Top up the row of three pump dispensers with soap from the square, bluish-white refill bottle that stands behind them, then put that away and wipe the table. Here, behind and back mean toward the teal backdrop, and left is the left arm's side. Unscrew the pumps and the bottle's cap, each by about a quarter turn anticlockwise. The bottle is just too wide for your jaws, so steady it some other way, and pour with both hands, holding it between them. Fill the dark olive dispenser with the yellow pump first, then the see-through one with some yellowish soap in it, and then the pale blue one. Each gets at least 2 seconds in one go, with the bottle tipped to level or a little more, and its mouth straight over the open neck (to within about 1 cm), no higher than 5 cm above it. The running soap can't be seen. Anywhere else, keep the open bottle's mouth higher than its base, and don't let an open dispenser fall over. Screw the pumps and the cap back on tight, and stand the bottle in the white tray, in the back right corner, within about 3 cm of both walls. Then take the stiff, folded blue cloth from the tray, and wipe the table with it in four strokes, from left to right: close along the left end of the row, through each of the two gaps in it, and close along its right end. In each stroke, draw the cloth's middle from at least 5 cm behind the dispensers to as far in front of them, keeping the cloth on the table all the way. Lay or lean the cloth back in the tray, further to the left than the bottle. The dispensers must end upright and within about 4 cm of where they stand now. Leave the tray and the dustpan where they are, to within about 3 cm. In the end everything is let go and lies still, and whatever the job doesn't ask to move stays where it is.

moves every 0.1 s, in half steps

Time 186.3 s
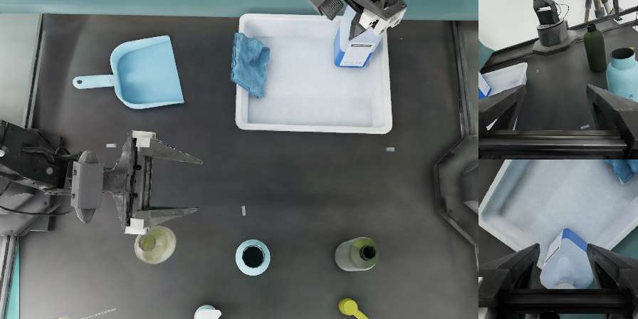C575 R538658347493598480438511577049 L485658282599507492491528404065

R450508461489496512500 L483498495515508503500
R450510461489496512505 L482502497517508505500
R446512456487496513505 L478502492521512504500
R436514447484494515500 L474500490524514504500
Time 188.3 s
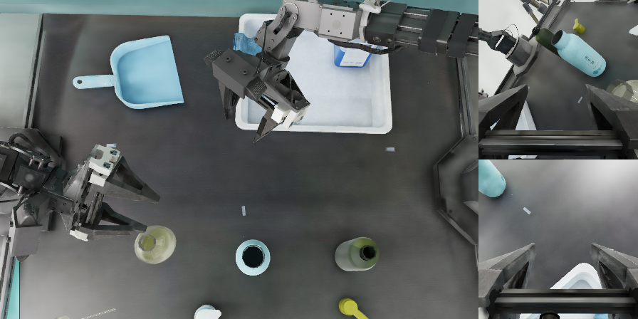C575 R497671306465575444423512563058 L468657270590527467458572445060

R465512451487496513500 L483514488515508506500
R464514452486498511500 L481516490518508506500
R457516447486500514500 L480516488522510508500
R448520439485500517500 L477518485523512509500
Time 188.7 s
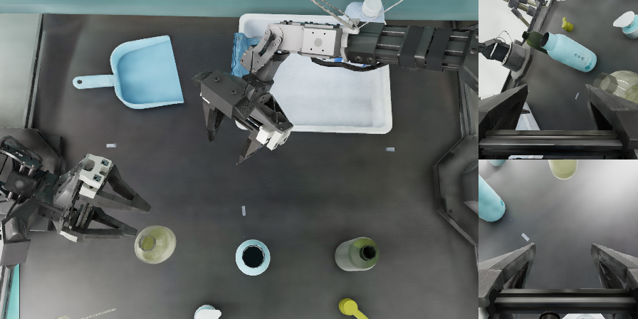C575 R490674298460568438422510561058 L464659268587533465454578458060

R464510452489498512500 L486514489516508507500
R465512454489500512500 L487510490516506507500
R457512450487500516500 L486508489520508509500
R448516442485500520500 L483506485523510509500
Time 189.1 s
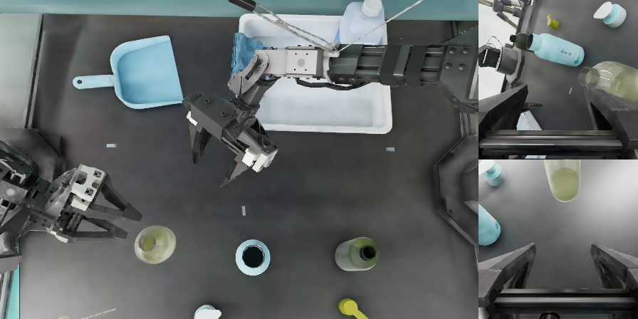C575 R483678289456560433420509560058 L460661266584541464448580471060

R462508454489498514500 L491500489515506506500
R459504453490500513505 L493498488515506506500
R452506451488500517505 L493496485519506508500
R446514443488500520500 L488496479523510507500
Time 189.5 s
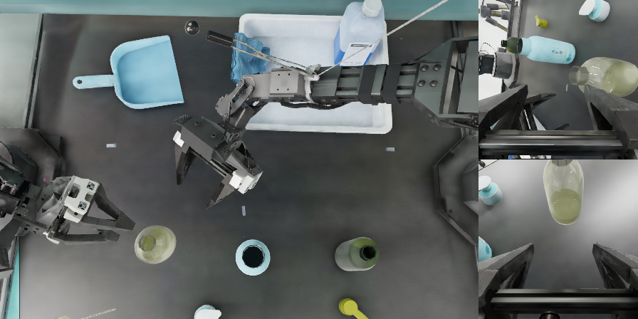C575 R476682280453552429419506559062 L457661264580549466444581483060

R460506455491500515500 L493496485517506505500
R462504454491500515500 L495496484518506506495
R457508450488500517500 L494496479519506508495
R449510441488500520500 L488498473523508509500
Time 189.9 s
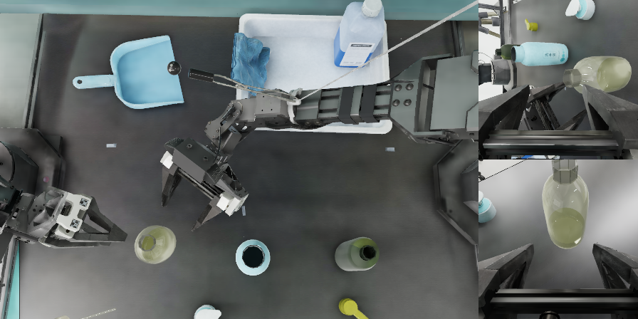C575 R470686271449544426418502558062 L454661261577555468441580497056

R463502455491500515500 L494498479516504507500
R480494475495500509500 L490500472522506511500
R489484496497500505500 L486504460530510514500
R491484505 L476510445535516515500
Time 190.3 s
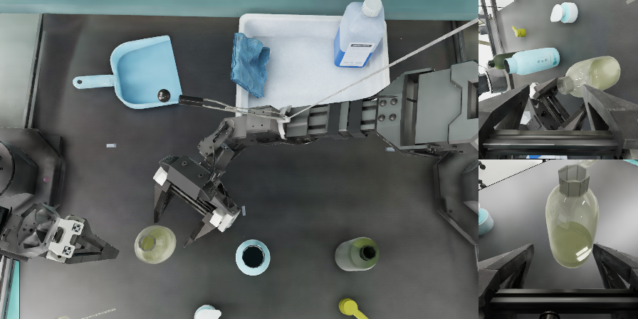C575 R467688266449540424418501557062 L451662256571564472436576512056

R494484508 L472514440538518515500
R495486507 L469518443539518512500
R495486507 L469520443539518512500
R496488508 L466524445540518511500
